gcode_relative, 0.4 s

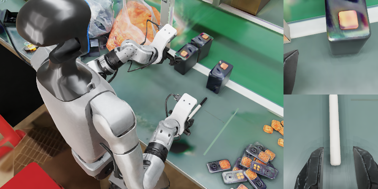R 294 -169 23, 83 6 -55, 7 -100 0, 28. L 415 22 123, 85 -5 -53, -6 -100 -2, 83. Camera -194 -421 825, 44 43 -79, 70 -71 0

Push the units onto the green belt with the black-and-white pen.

T1 G91 G1 X-0.6 Y-0.1 Z-6.2 A0.0 B0.0 C0.0 S24.5
T2 G91 G1 X-66.7 Y74.8 Z13.5 A-0.4 B-0.1 C-12.4 S84.0
